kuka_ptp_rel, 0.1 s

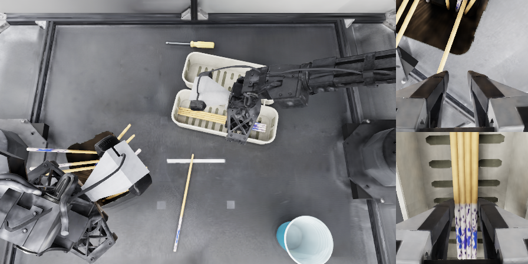R joints -16 17 24 -2 48 -2, 104 -104 25, 0 1 -100, 98 -22 0, 21. L joints -23 -2 13 0 93 -64, -112 193 203, 9 23 -97, -74 -64 -22, 17. Camera -123 -4 691, 28 0 -96, 0 -100 0

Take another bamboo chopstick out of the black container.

R: GRIP(15.3)
L: PTP_REL {A1 2.49, A2 -0.92, A3 0.63, A4 -2.54, A5 1.03, A6 5.45}
L: GRIP(16.7)
